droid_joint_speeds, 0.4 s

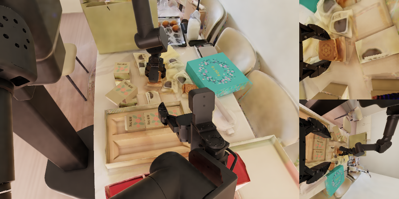R joints -23 -70 36 -101 -44 -3 68, 381 -184 353, -5 90 -43, 100 6 1, 86. L joints -84 22 -138 -90 35 50 -24, 393 241 37, 5 26 -96, -97 26 1, 65. Camera 243 -513 838, 9 59 -80, 99 -15 0

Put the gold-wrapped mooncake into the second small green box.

[0.05, -0.07, 0.01, -0.22, 0.01, 0.09, -0.17, 0.18, -0.33, 0.22, 0.13, -0.52, 0.16, 0.13, 0.02, 0.45]
